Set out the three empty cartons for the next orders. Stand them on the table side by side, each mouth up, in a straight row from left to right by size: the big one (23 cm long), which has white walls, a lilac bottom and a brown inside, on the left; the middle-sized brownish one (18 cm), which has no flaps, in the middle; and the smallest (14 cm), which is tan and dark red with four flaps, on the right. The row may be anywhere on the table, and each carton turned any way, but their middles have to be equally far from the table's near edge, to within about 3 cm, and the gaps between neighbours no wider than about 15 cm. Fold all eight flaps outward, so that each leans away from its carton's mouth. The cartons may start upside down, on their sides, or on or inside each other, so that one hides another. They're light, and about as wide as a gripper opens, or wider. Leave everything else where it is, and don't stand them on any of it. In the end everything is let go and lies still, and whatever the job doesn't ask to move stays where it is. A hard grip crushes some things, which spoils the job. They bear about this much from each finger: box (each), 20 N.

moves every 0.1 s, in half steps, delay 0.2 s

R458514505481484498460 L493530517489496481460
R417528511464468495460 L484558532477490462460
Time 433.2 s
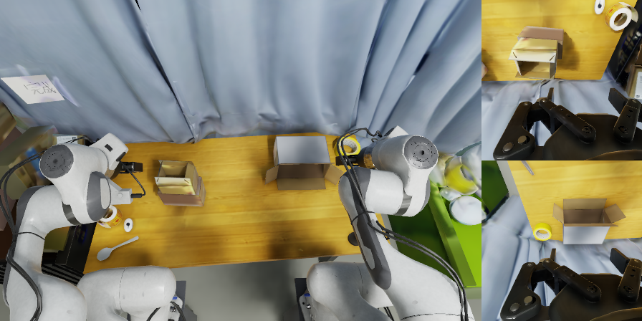C557 R592701376500588548400499500087e578657227 L411705373502588547400503498087e426658225

R374540519452452492460 L481574544469480449460
R350542530450442493460 L481574553463474442460
R343544538454438493460 L484564559461466446460
R342546541462436494460 L485554556458460449460
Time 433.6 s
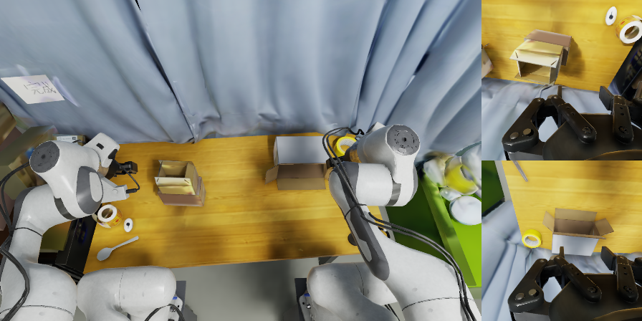C557 R577707377495595532402501482053e583650236 L408715375517591538403523488052e422650234

R343546538469436495460 L487546551455456453460
R342546536474436497466 L489540545452452456468
R342544536480436501476 L490534540451450459478
R341542539486436502486 L491530537451448463488
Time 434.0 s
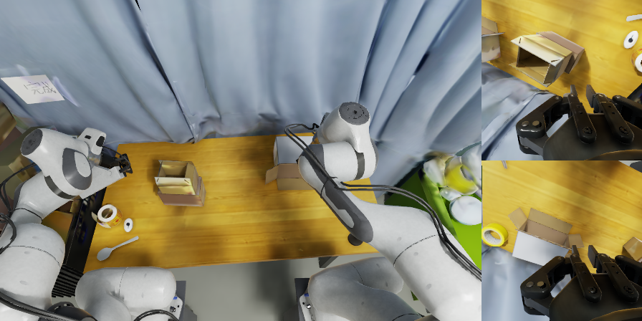C557 R556715380491598517410500456018e587639252 L406723380531591527415540466017e418639250

R338542542490436507500 L492528535450448466500
R337544545494436510500 L492526535451448468500
R336546546494436516500 L491524533449446469500
R336548546496436520500 L491522533449446471500
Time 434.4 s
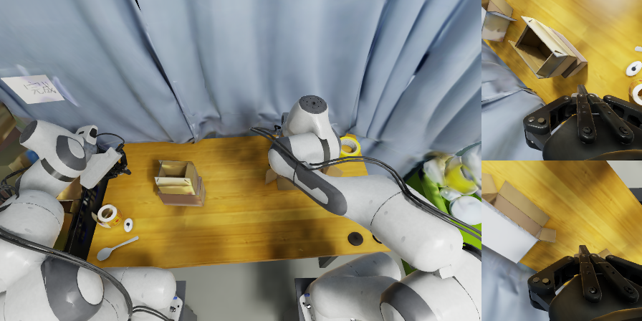C557 R532722383487599506429495429000e585633271 L405730384542589516435542436000e417633267

R336548546495436527500 L492520530448446474500
R334548547494436534500 L492520530447446477500
R341544548492440544500 L492520530448446479500
R349542550492442553500 L492522528447446481500
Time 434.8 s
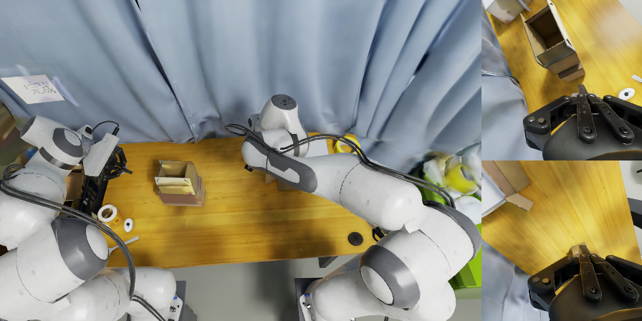C557 R504731387474596495461485409000e576631290 L403735388551585506465527410000e416631284

R369554545495454549500 L503536525453454485500
R385568538496464542500 L515548522460460486500
R422550527499478525500 L517536516473474491500
R452528521501488515500 L512516512483484493500
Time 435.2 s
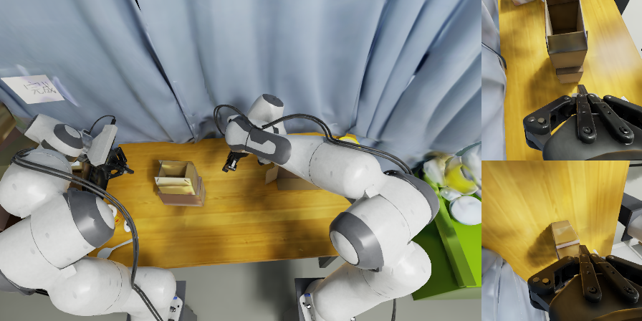C557 R486738390455588483486475404000e568633304 L403741390556583500488509401000e416632295

R474502519503494507500 L508496512493492495500
R483486515505496506500 L506484513498496496500
R488482512504498505500 L507480510
R489484510504498505500 L509482509
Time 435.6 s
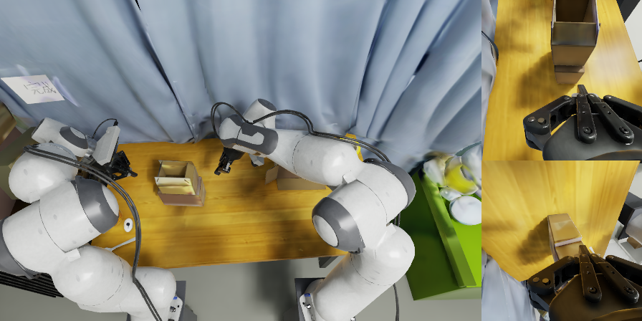C557 R479745392451584479494472404000e562636312 L404746391558581498496500400000e416633302

R492490506 L508486507
R496494502 L506490504
L505496502
hold
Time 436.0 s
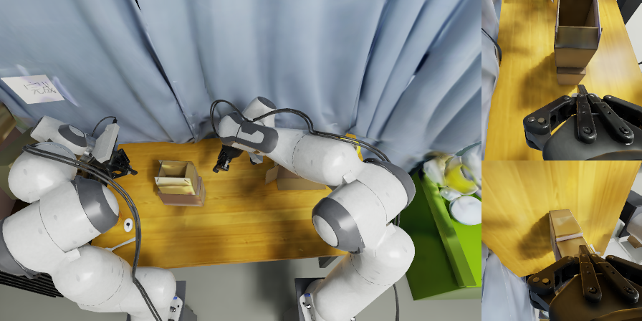C557 R478743393450584480496474404000e562636312 L404744392559581498497500400000e416633302

hold
hold
hold
hold
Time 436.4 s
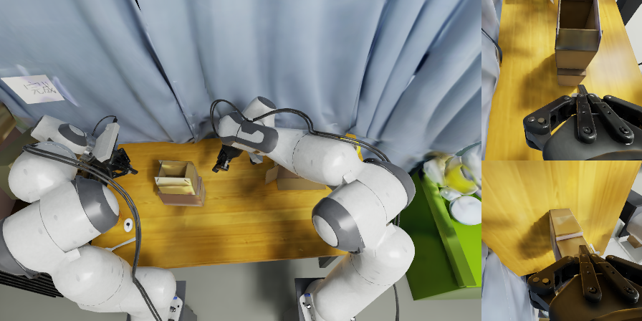C557 R478743393449584480496474403000e562636312 L405744392559581498497500400000e416633302

R484520494500504500500 L521520501500502500500
R467540487500506500500 L543538506500506500500
R453560481499508498500 L559556507500506500500
R447572477497506499500 L562570510501508502500
R445568482496506497500 L556568506502504504500
R446558490 L549560501
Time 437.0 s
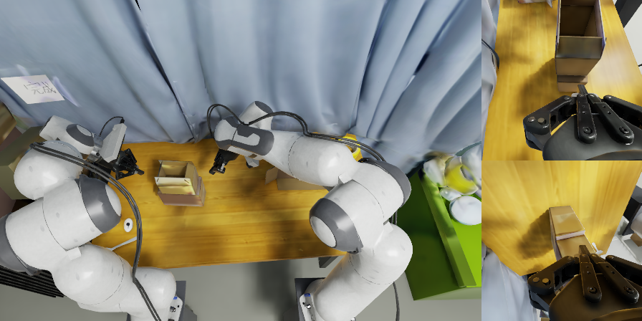C557 R473747392448584482494475403000e560637313 L412747393561579496495499400000e417633303

R452538497 L539544497504502505500
R452522506 L531530496506502504500
R455508508 L525516497506500504500
R460500510 L521506497506500504500
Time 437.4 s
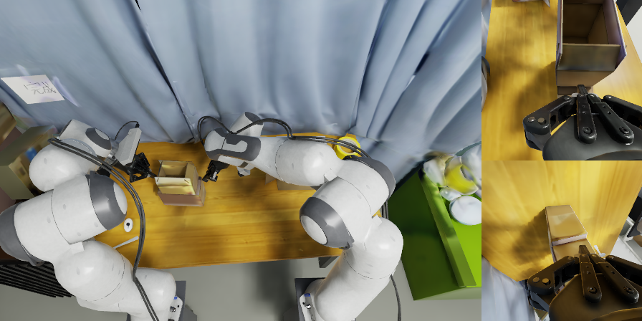C557 R467755389449584482493475403000e556639316 L421754393560580494493497400000e418633306

R464494508 L519498498506500504500
R466492508 L518490496505498502500
R474494506 L513492496505498502500
R480500505 L509494496
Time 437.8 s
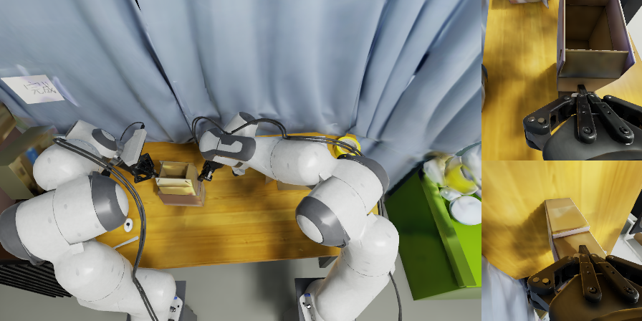C557 R462754390448584482493475403000e554640317 L424755393560580493492498400000e419633306

R481492502 L510488493
R481482502 L511480490
R481474502 L511472490
R483466502 L510468489
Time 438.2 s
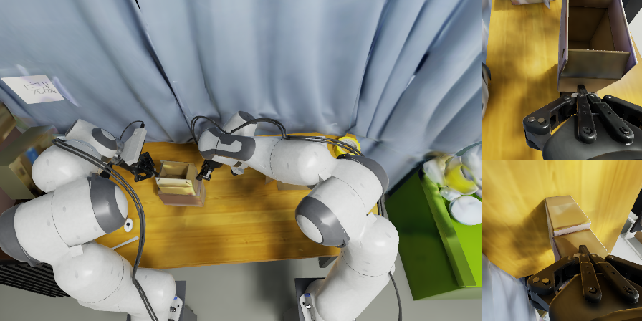C557 R461754390448584483492475404000e554640317 L424753394560580495493499400000e419633304

R483468497 L511474486
R484474494 L512484483
R485480492 L513492481
R484484490 L512496479
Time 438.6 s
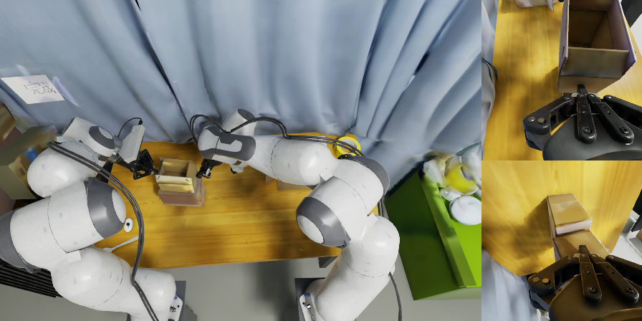C557 R461751391448584484491476403000e554640317 L424750395560580497494501400000e419633302

R484486490 L512498479
R484486490 L512498479
R484486490 L512498479
R484486490 L512498479
R514460487495498498500 L546474476
R542436486495498498500 L577450472
R580430482495498498500 L618444468496502502500
R608432475 L646446461
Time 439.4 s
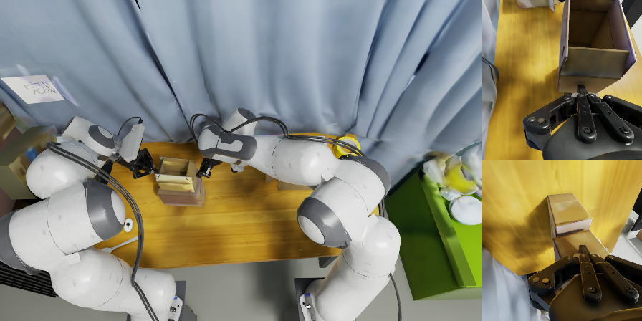C557 R462750392448584484492476403000e556639315 L425748395560580498495501400000e419632301

R622454468 L661470456
R626474462496496502500 L664492454
R625494460496494502500 L663514457500500500500
R623506461496494502500 L663526460
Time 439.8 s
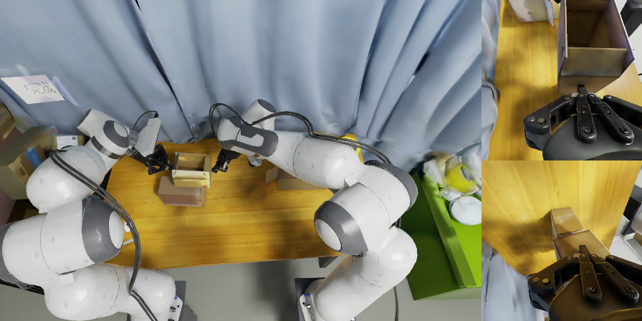C557 R480743392449584483491475404000e564635309 L442741394559581496494499400000e421631293

R621512462498494501500 L659532461502498499500
R620512462498494501500 L658532464
R618510463498494501500 L656530465502498499500
R616508464496494502500 L655528467
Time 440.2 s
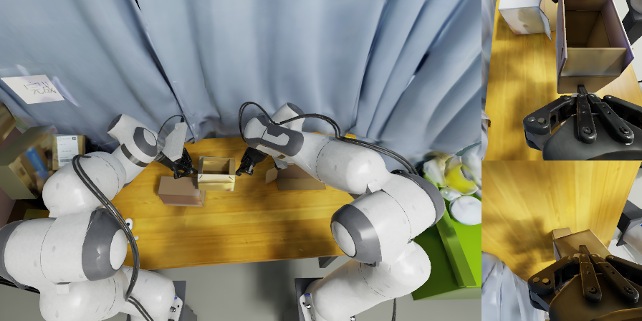C557 R502746390449584483492475403000e571633304 L465744391559581496495499400000e423631290

R616506464496494502500 L655530472500498500500
R614508465496494502500 L654532475
R613508463496494502500 L652536480500498500500
R613508463496492502500 L651538483
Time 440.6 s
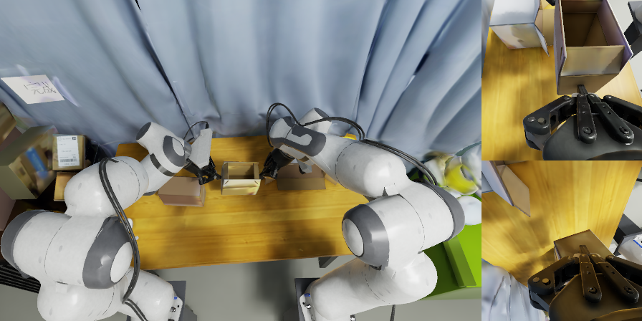C557 R524750388449584483493476403000e576632300 L486747387560580497496500400000e426631291

R613508463496492502500 L652536489501498502500
R614508465495494503500 L652536493
R616510464495494503500 L654536497501496502500
R616510464495494503500 L655536499
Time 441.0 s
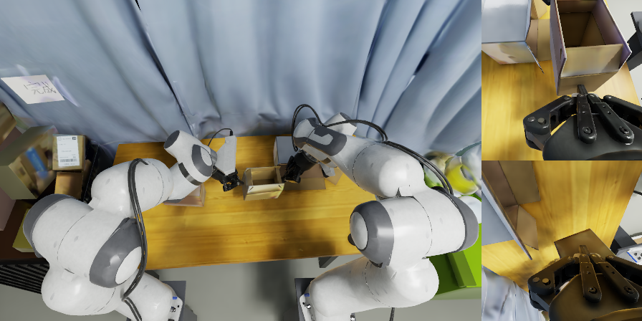C557 R544754386450585482494476403000e580631299 L507751382560580497497499400000e432631296

R616512464495492503500 L654536501
R615516467493492503500 L655538503
R616520469492492502500 L656538505
R618522472492492502500 L656538507504496500500
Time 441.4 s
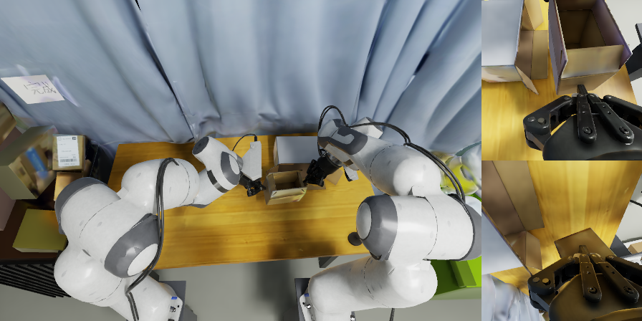C557 R568757383450585483495478403000e584632299 L531756379559581497498498400000e441634304

R619522476490492503500 L657538509504494498500
R620522478490492503500 L658536510504494498500
R618524479490492503500 L658538510504494498500
R619526480488492503500 L658540510504494500500
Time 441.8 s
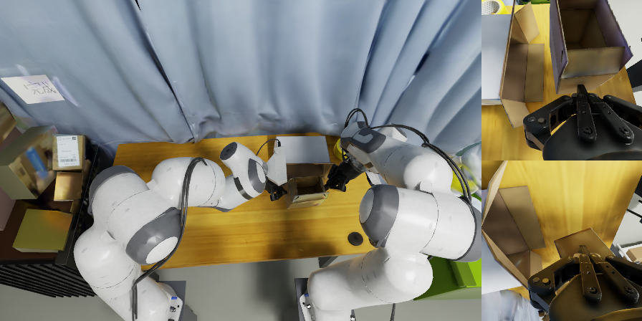C557 R589762381451585484495478402000e586633303 L551760376559581498499498400000e451639311

R617536479488490503500 L656550510504496500500
R613546481489490505500 L652560511504498500500
R604564481489492505500 L642576514506498499500
R596576483487492506500 L633590518507498501500
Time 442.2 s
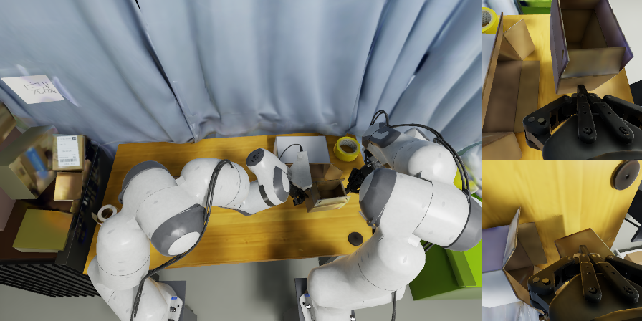C557 R607766379452586483496479402000e588635311 L569764374559580498501497400000e461646317

R561582488488494508500 L593596522507498501500
R529584495489496510500 L558596528507498501500
R502560499491496509500 L530570530509498500500
R488536503493496508500 L518538529509498500500
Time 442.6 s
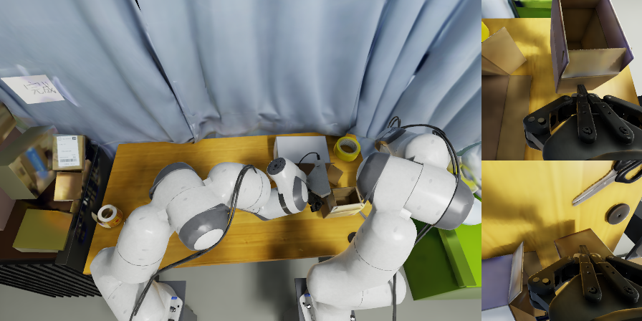C557 R623776376453586481498477403000e591640323 L585776372559581497501496400000e473656322

R485514505496498506500 L514512524510500497500
R485502505498500505500 L514498520510502497500
R484498503498500505500 L513494518510502497500
R481498502498500505500 L512496516510504497500
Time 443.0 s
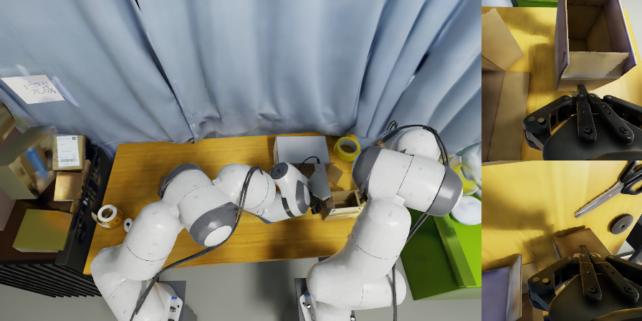C557 R624783376453585478500475403000e592644330 L587783374558581498503496400000e477662325

R482498500496500506500 L511500513507504497500
R481500498496502506500 L511500508505504497500
R481500498496502506500 L511502508
R481500498496502506500 L510502506
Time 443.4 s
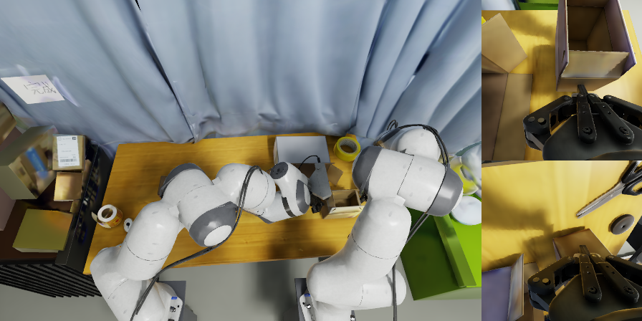C557 R624782377453585478500475403000e592644330 L587783375559581500503498400000e476662325

R481500498496502506500 L510502506
R479500499496500506500 L510502506
R481498498496500506500 L510502506
R481498498496500506500 L509502505
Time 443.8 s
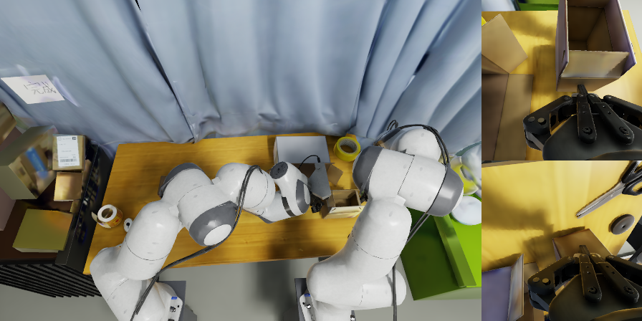C557 R624783377453585478500475403000e592644330 L587783375559581500502498400000e476662326

R481504498496500506500 L512506506
R482510500496500506500 L510512506
R482512500496500506500 L510514506
R483516502496500506500 L512518506
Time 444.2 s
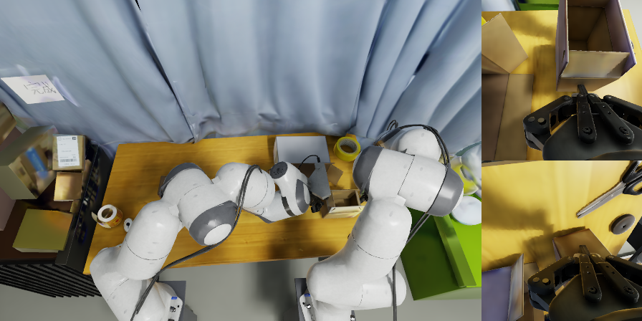C557 R624783377452585478500475403000e592644330 L587783376559581500502498400000e476662326

R483520502 L512520506
R483516502 L513516505
R485518501 L513516505
R483520502 L512518503
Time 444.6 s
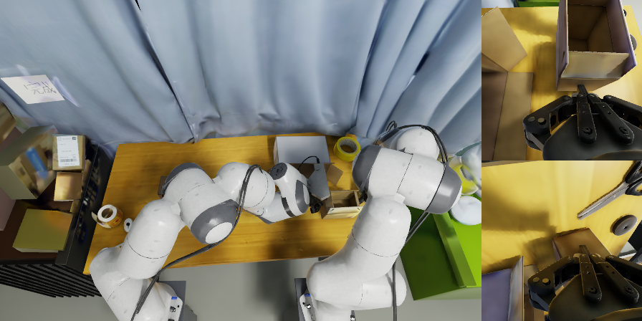C557 R624785377452585478500474403000e593645332 L587785376559581500502499400000e477664327

R482518500 L511516499
R483516497 L513514498
R483512497 L513510498
R483512497 L513508498
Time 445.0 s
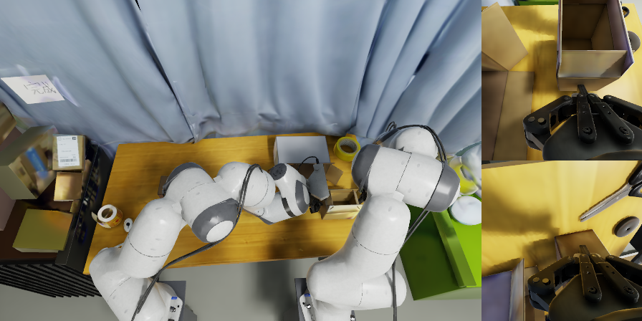C557 R624786377451584477500474403000e593646333 L587787377559581500502499400000e477665328

R483512497 L512508497
R483512497 L512508497
R483512497 L512508497
R483512497 L512508497
R483512497 L512508497
R493512499 L501510497
R504512498 L490510498
R515512499 L475506499
R524512499 L460502499
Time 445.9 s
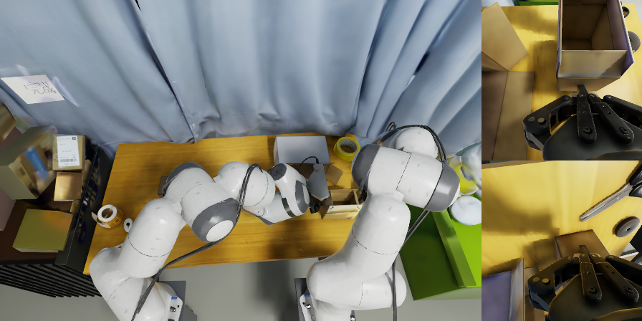C557 R624786377451584478500474403000e593647334 L587787377559580500502499400000e477665329

R542486500 L436474500
R558458501 L413446500
R569424500 L384420498509508505500
R575400495 L363402493512516506500
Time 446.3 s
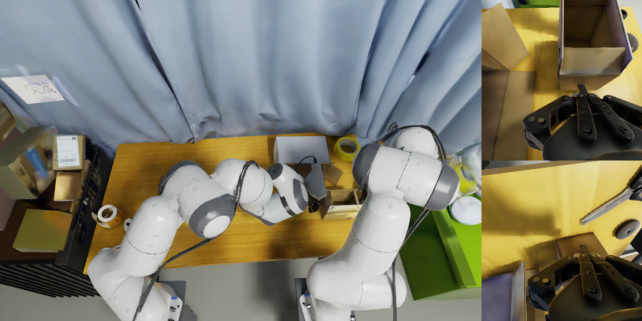C557 R626787378450584478500474403000e594647334 L585786377561579500502498400000e474663330

R549374492498500501500 L331404490523538507500
R521358492496500502500 L306414489533554509500
R466366494495502503500 L289426491540566510500
R424382494494504501500 L284434489545570510500
